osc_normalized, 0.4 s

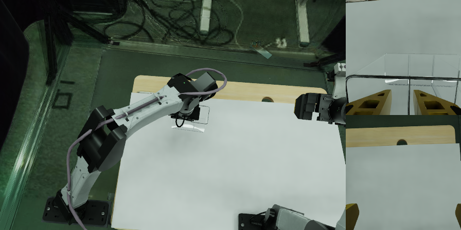R 275 -358 323, 50 -2 -87, -2 -100 1, 94. L 344 -8 87, 25 3 -97, -5 -100 -5, 20. Camera -50 4 923, 42 2 -91, 8 -100 1

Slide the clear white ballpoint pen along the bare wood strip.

[0.000, 0.000, 0.000, 0.000, 0.000, 0.000, -1.00, 0.106, 0.150, 0.283, -0.001, 0.149, -0.487, 0.39]
